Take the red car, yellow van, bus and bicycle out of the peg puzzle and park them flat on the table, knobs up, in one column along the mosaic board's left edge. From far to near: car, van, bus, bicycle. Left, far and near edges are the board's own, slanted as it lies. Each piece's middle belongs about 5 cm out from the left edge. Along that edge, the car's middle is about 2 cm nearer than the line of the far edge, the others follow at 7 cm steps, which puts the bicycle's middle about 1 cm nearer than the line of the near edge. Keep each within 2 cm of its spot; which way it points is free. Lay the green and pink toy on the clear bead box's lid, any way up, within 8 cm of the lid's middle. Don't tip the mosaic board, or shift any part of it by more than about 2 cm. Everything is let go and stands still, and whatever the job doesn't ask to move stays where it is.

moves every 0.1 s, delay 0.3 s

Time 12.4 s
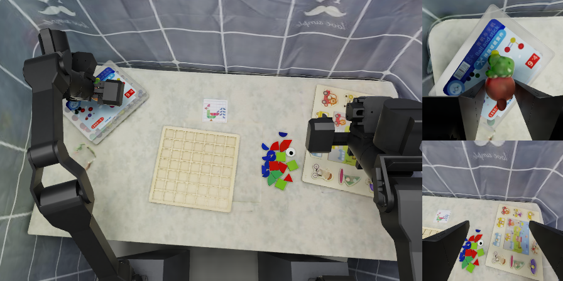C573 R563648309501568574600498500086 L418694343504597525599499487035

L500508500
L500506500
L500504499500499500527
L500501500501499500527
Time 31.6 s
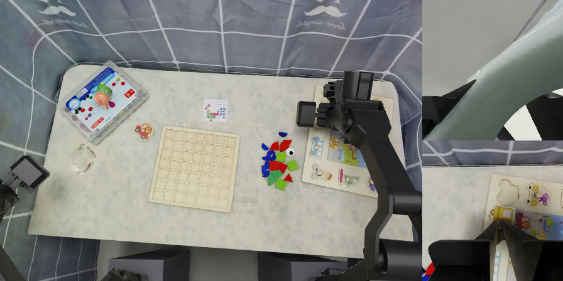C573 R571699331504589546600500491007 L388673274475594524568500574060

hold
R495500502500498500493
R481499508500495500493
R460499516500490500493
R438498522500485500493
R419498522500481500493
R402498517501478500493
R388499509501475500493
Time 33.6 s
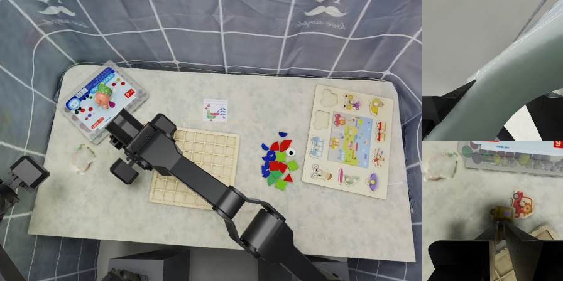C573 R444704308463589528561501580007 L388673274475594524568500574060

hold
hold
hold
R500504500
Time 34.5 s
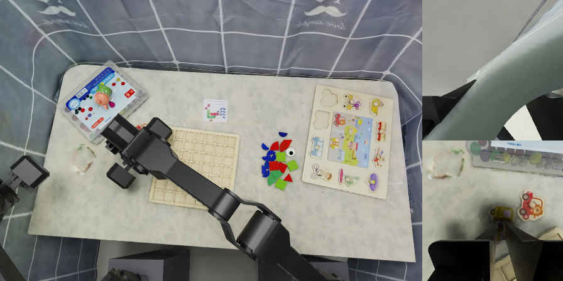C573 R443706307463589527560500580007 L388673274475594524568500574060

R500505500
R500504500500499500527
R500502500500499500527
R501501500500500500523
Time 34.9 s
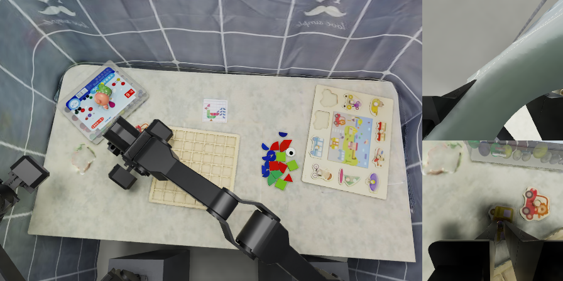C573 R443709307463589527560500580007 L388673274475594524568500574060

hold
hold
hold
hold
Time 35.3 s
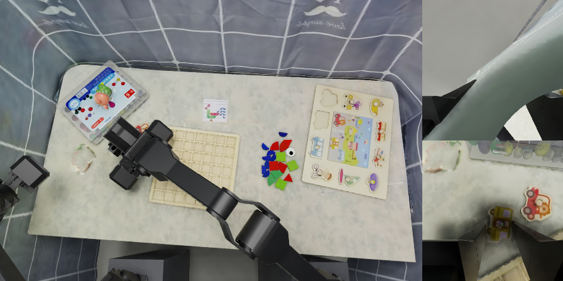C573 R443710307463589527559500580035 L388673274475594524568500574060

R500496500
R501493501
R500486500
R500479500
R501481499
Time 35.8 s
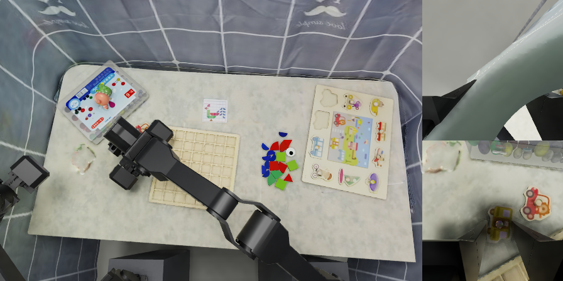C573 R443709307463589527559500580034 L388673274475594524568500574060

R500485499
R500494500
hold
hold
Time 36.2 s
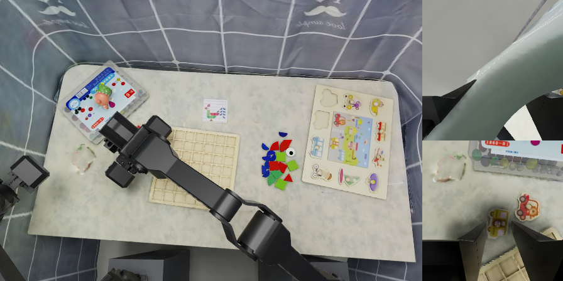C573 R443702307462588528560500580034 L388673274475594524568500574060

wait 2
R504500503500501500500
R515499511500504500500
R531496522500507500500
R548493531500511499500
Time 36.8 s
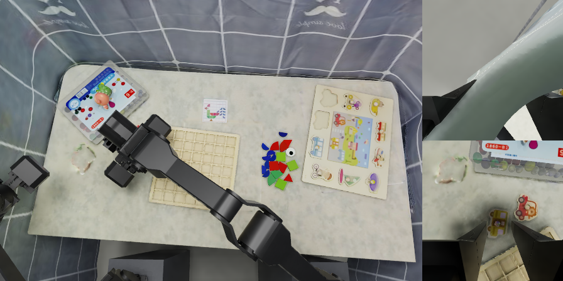C573 R443701307463589528560500580034 L388673274475594524568500574060

R564493535499514499500
R577494535499516499500
R588495532499518499500
R597496525499520500500
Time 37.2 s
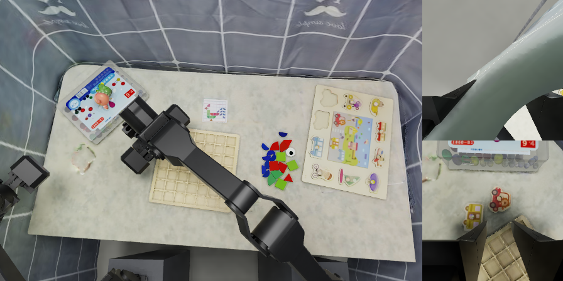C573 R454700314465589530566500575034 L388673274475594524568500574060

R602498516499521500500
R604500506499521499500
R602502495499521499500
R597504485499521500500
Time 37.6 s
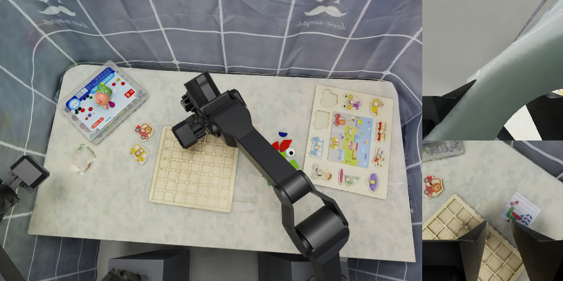C573 R494697328477590538585500552034 L388673274475594524568500574060

R589507476499520500500
R579509470499519500500
R567509468499517500500
R555509469499515500500
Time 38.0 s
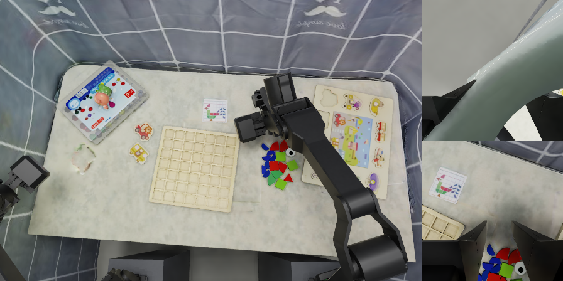C573 R534698325489590541597500524034 L388673274475594524568500574060

R541508472499512500500
R529507478499509500500
R516504486500505500500
R506501494
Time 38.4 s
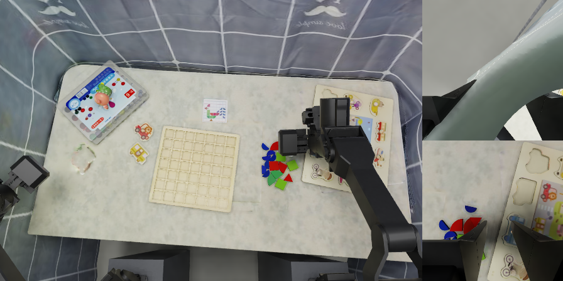C573 R560701313499591541600500502034 L388673274475594524568500574060

hold
hold
hold
hold
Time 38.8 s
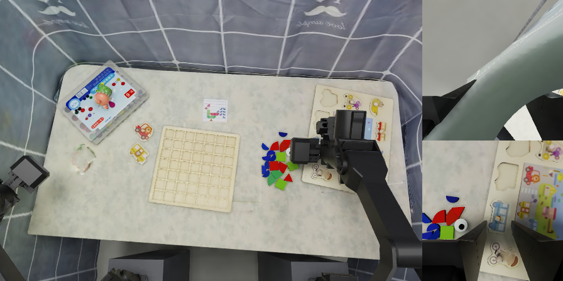C573 R566703308502591541600500495034 L388673274475594524568500574060

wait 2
R500503502
R500508504
R500511504
R500513504
R500512503
R500511502
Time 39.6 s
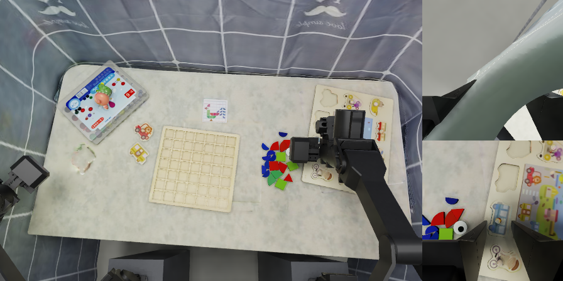C573 R566704309502591542600500495034 L388673274475594524568500574060

R500509500
R500507500
R500504500499500500466
R500502500499500500466
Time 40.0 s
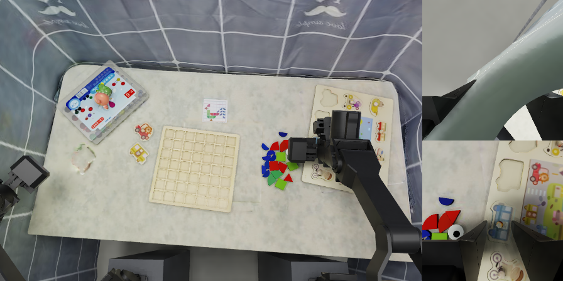C573 R566708310502591542600500495034 L388673274475594524568500574060

R500501500500500500482
R500501499500500500493
R500501499500500500493
R500501499500500500493
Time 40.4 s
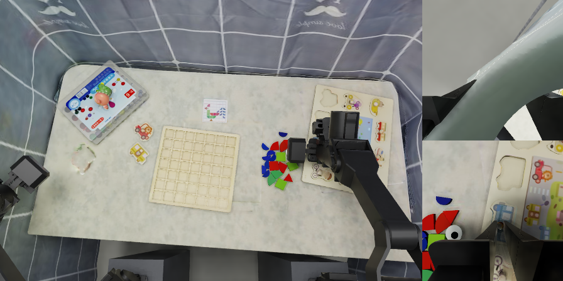C573 R566710310502591541600500495007 L388673274475594524568500574060

R500497499
R500492499
R500483500
R500476501
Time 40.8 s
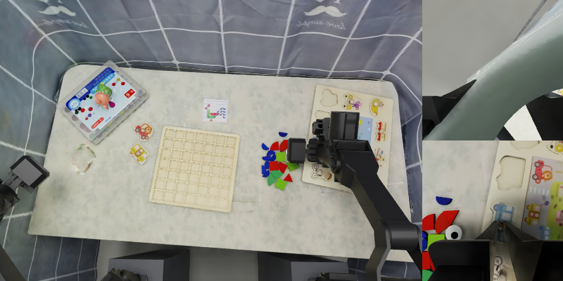C573 R566710310502591541600500495007 L388673274475594524568500574060

R500478500
R500483500
R500492500
R500496501
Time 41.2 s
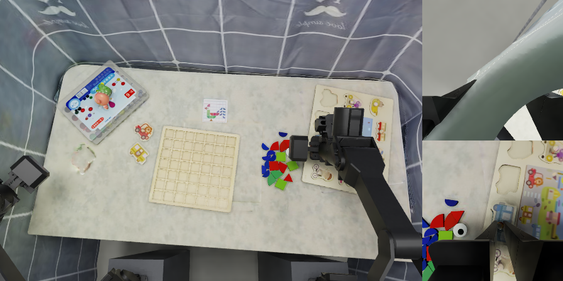C573 R566703310502591541600500495007 L388673274475594524568500574060

hold
hold
R496499503500499500493
R483497509500495500493
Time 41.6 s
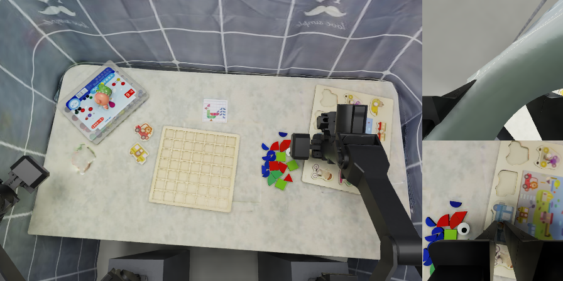C573 R566700310502591541600500495007 L388673274475594524568500574060

R464495518500489500493
R444494524500484500493
R425494527501480500493
R407495523501476500493
R392496514501474500493
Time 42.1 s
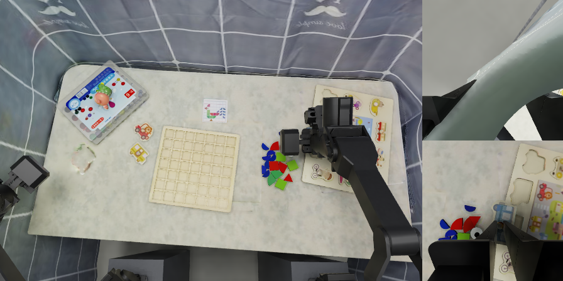C573 R556699315497591541600500506007 L388673274475594524568500574060

R382498501500472500493
R376502487500471500493
R377504471500472500493
R383506457501473500493
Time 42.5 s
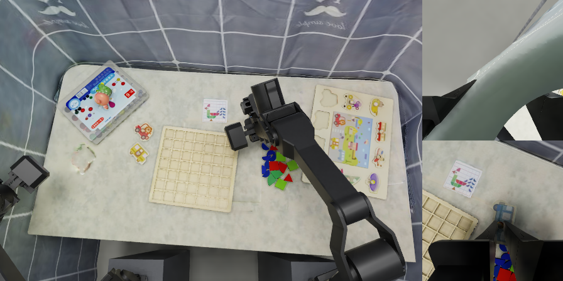C573 R517698322484591538592500539007 L388673274475594524568500574060

R393507447501475500493
R408508443500478501493
R428508447500482500493
R448506457500486500493
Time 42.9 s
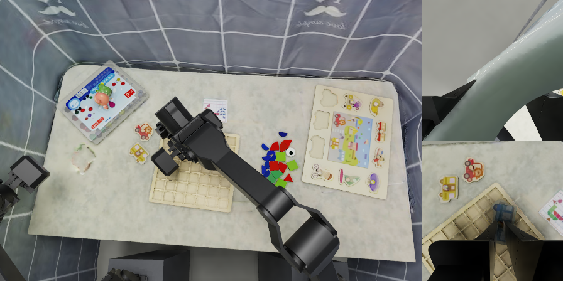C573 R475700312472591530573500568007 L388673274475594524568500574060

R470504473500492500493
R489501490
hold
hold
